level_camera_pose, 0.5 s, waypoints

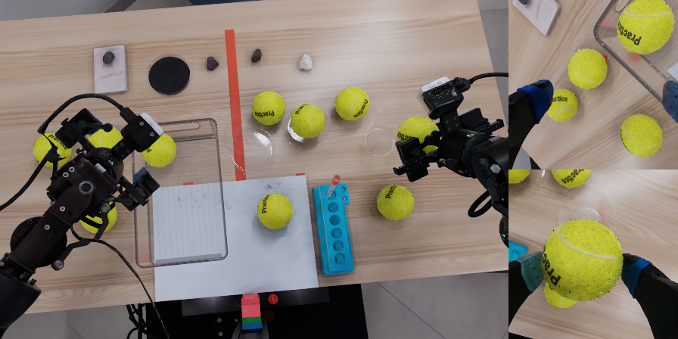R 263 650 201, -15 89 44, 91 -5 42, 62. L -222 679 188, -7 87 49, 64 42 -65, 92. Camera 816, 0 97 22, 100 0 0
R566662300485589544591495542062 L444670297493587549564542435092

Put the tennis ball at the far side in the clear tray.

R530653298477593530586504552048 L436672299507587549564534431092
